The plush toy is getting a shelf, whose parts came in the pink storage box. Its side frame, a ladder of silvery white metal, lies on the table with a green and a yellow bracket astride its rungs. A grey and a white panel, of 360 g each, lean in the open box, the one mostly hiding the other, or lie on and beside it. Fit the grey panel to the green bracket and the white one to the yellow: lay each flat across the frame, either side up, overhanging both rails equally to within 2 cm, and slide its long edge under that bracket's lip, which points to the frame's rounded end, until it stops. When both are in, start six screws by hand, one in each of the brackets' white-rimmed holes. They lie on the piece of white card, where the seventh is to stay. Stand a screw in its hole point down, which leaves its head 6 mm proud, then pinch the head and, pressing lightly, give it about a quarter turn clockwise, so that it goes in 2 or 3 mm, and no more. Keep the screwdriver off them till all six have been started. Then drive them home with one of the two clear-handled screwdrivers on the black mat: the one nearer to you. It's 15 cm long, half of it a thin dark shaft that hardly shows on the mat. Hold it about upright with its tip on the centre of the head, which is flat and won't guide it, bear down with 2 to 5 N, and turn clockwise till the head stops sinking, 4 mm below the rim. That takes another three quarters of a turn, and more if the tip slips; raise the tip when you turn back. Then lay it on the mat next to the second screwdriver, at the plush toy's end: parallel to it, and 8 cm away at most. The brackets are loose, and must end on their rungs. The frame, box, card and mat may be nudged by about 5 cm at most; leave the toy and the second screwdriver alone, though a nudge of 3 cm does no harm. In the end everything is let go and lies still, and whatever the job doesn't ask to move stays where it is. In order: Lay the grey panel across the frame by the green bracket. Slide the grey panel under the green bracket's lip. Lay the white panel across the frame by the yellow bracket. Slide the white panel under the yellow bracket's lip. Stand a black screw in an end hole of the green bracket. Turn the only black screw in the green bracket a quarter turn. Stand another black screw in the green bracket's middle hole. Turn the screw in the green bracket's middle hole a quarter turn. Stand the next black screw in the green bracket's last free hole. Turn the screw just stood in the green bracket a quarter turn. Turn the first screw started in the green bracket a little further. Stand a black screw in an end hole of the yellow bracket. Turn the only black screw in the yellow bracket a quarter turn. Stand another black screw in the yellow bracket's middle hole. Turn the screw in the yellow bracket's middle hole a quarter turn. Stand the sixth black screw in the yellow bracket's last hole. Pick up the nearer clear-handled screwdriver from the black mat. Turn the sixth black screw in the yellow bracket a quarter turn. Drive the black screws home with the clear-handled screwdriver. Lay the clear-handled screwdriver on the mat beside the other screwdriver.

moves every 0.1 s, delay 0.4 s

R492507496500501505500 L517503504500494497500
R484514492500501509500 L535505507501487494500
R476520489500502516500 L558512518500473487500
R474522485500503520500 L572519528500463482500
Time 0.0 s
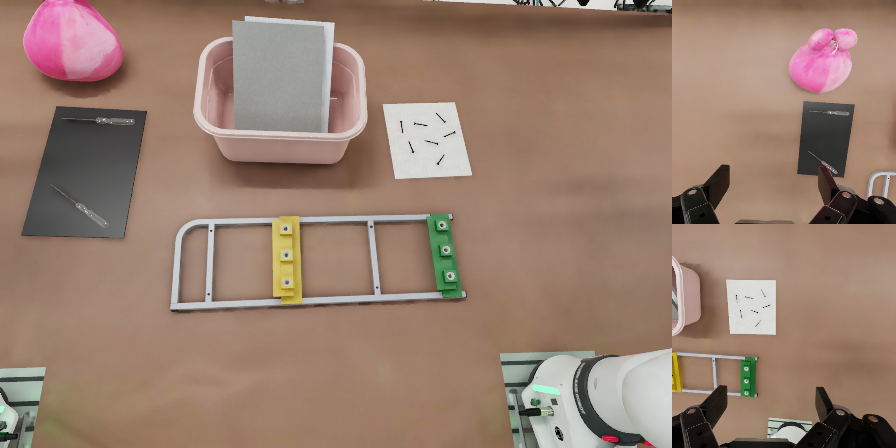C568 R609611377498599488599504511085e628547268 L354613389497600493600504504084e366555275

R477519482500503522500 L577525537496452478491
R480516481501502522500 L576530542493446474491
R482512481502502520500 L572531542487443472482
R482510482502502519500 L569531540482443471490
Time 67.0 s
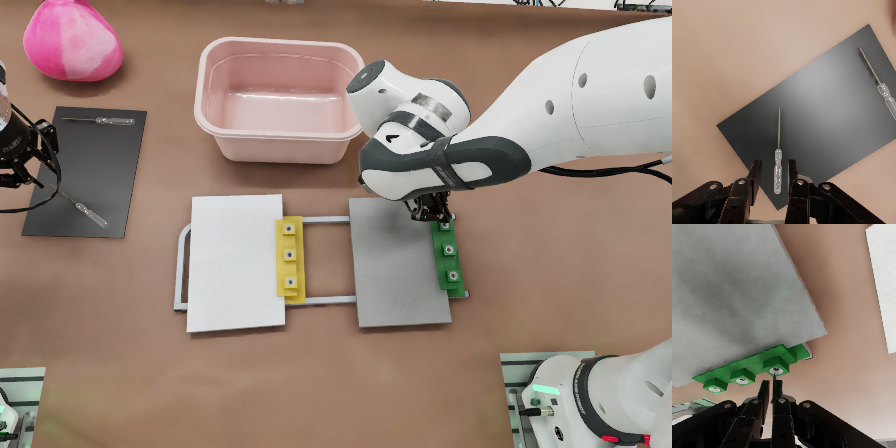C568 R577699333557577471545500589006e595562286 L391690341500600500557500582027e368547253

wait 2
R500503500
R500506501
R500508501
R500510501
R499512501
R499514502
R499514502
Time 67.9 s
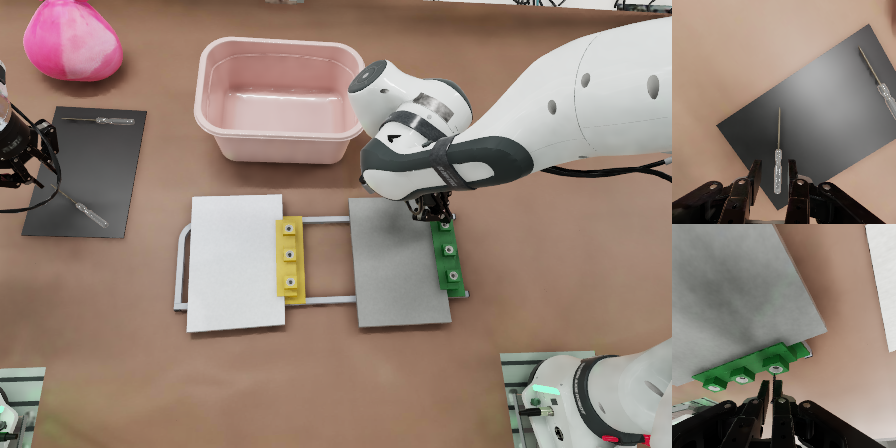C568 R578699332557577471545500589006e595562286 L391690341500600500557500582027e368547253

R499514502
R499513503
R499512503
R498511503499501500530
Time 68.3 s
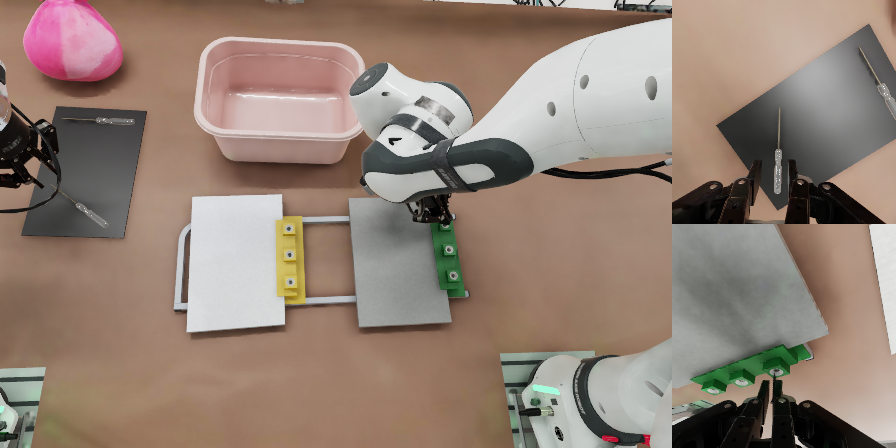C568 R578701332556578472545500589006e595562286 L391690341500600500557500582027e368547253

R498509503499501499530
R498507502499501499530
R498505502499501499520
R498499503499501500507
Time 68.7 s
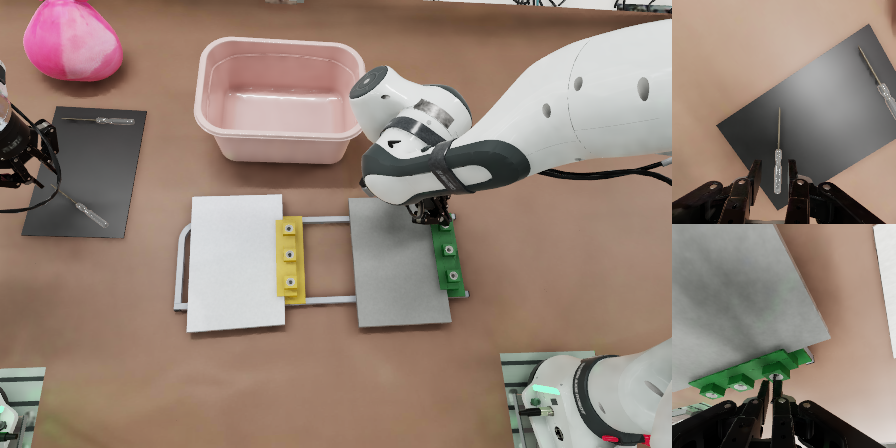C568 R578702332556578472545500589006e594563287 L391690341500600500557500582027e368547253

R498494503
R499494502503501506500
R500493501506501513500
R502493499511500523500
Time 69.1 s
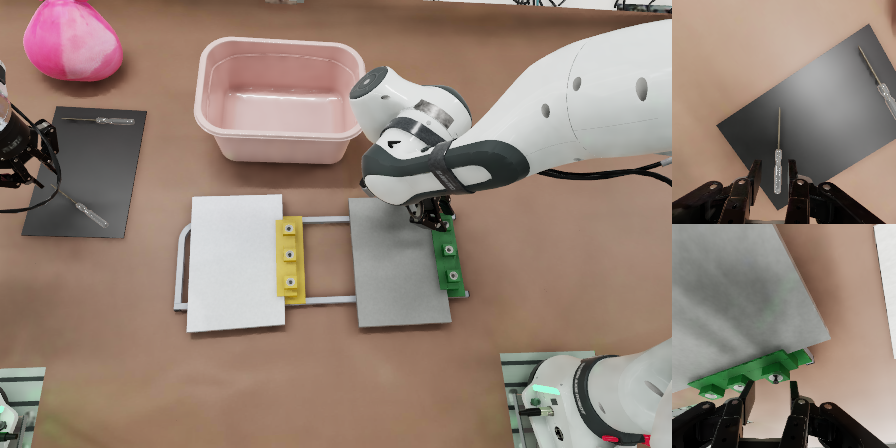C568 R578702332556578472545500589036e594563287 L391690341500600500557500582027e368547253

R506491495515500531500
R509490491515500534500
R511490488515500534500
R509492487512500530500
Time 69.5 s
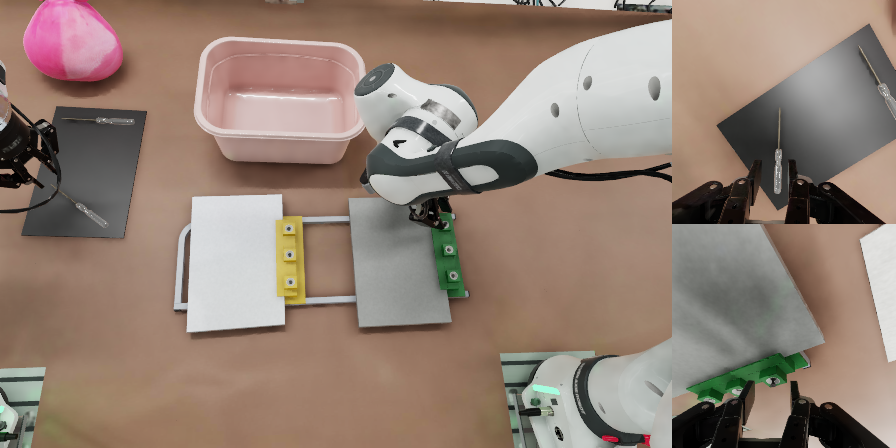C568 R576703334549584477545498589036e599559284 L391690341500600500557500582027e368547253

R505496489510500526500
R502498493507500519500
R500499498505500513500
R499503501503500508486
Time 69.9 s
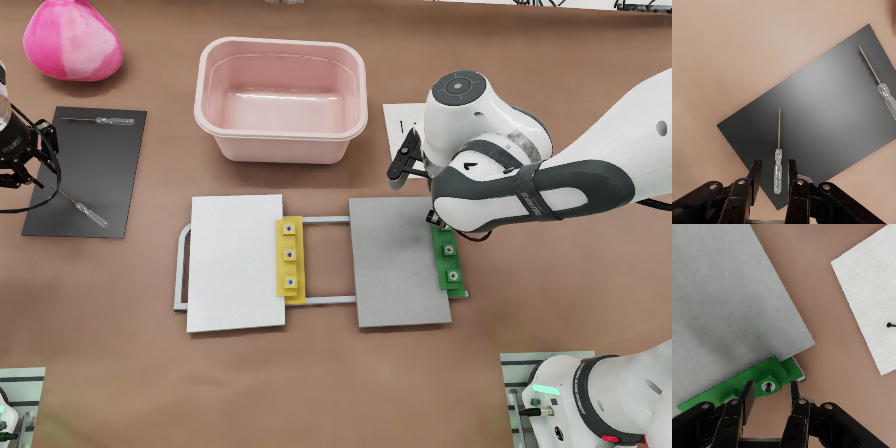C568 R578702334522597491545498589036e611551275 L391690341500600500557500582027e368547253

R499506503501500504486
R499507504500499503487
R499507505
R499507506
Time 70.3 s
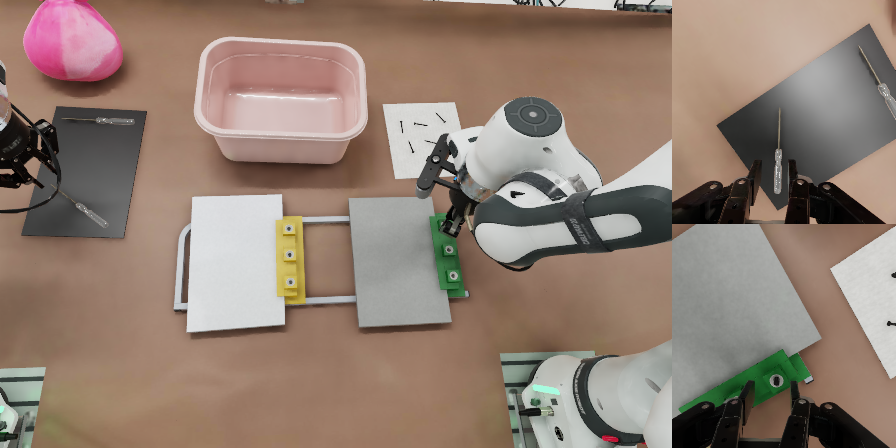C568 R579702331503600500546499589036e619547268 L391690341500600500557500582027e368547253

R499508506
R499508506
R499508506
R499508506
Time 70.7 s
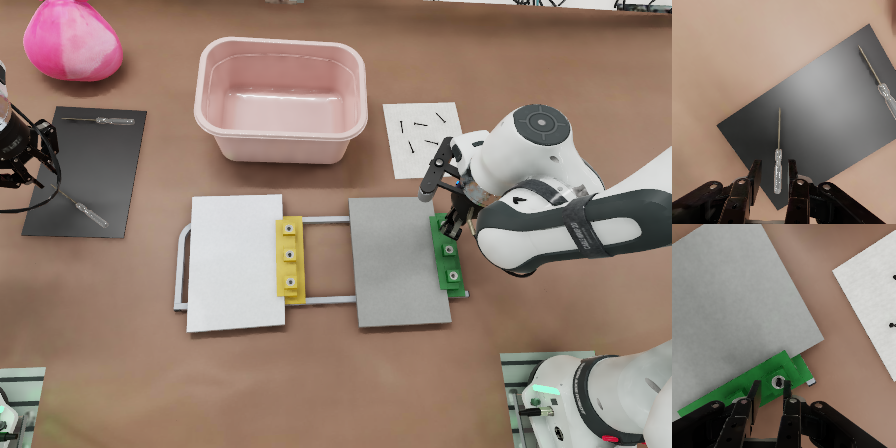C568 R578703331500600501545499589023e619547268 L391690341500600500557500582027e368547253

R499507506
R499506506
R499506506
R499505506
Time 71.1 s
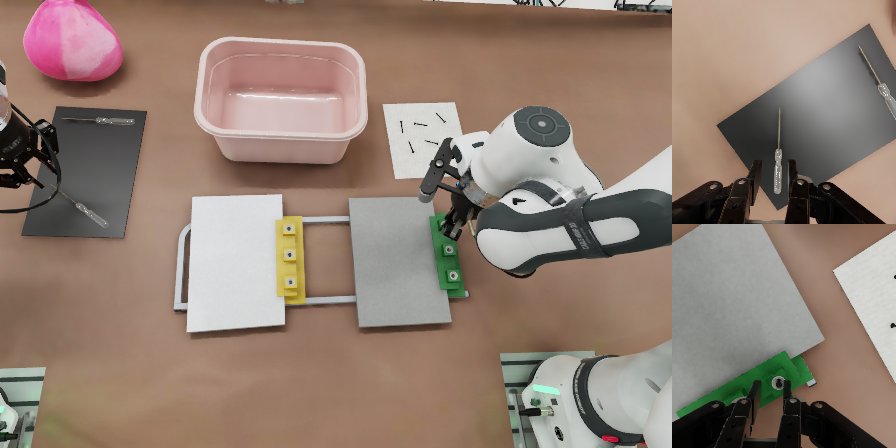C568 R579704331500600501545499589023e619548269 L391690341500600500557500582027e368547253

R499504506
R497502505
R496500504
R497499502
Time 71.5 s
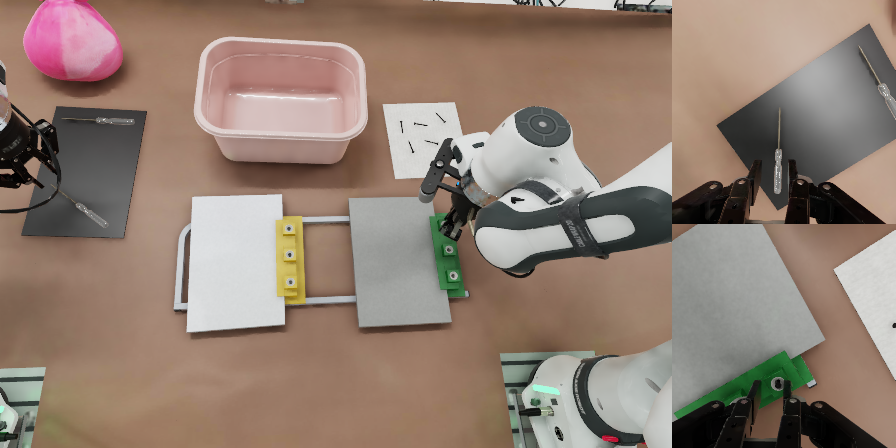C568 R579705331499600500545500589023e618548269 L391690341500600500557500582027e368547253

hold
hold
R501499498
R501499498
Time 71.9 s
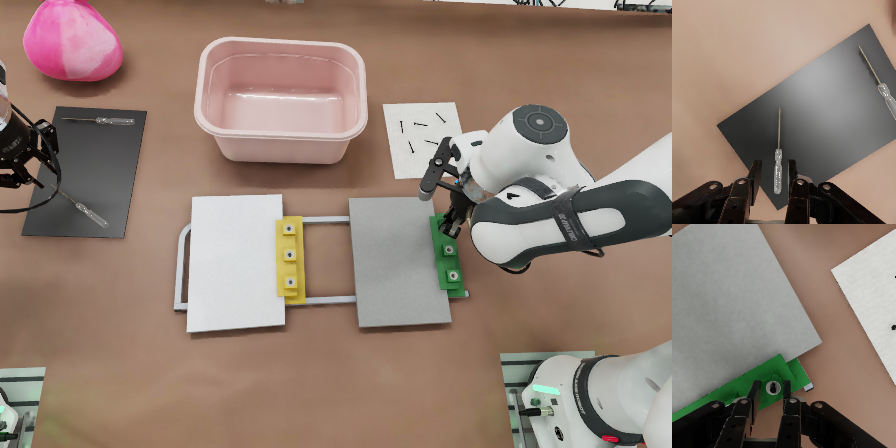C568 R578706332499600500545500589023e617548271 L391690341500600500557500582027e368547253

R501499498
R501499498
R501499498
R501499498
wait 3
R500499500500501500478
R500499500500501500478
R500501500500501500478
R500502500500501500492
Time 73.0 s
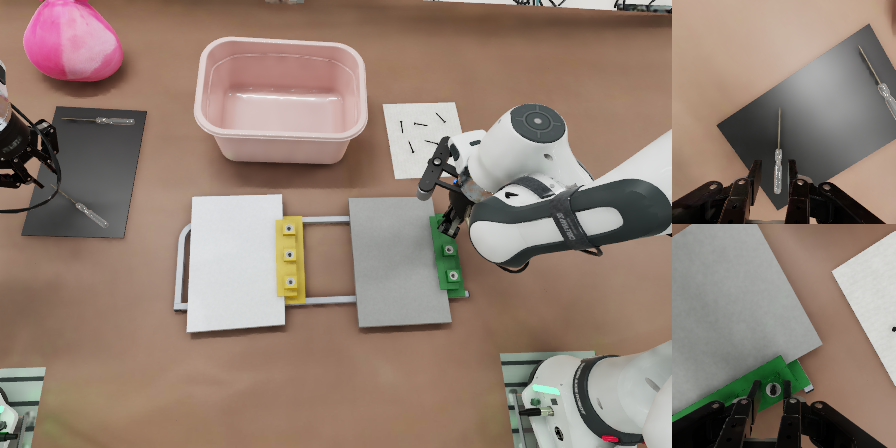C568 R578706332500600500545500589023e617549271 L391690341500600500557500582027e368547253

R500503500500514500495
R500504500500528500495
R500505500500548500495
R500505500500562500495
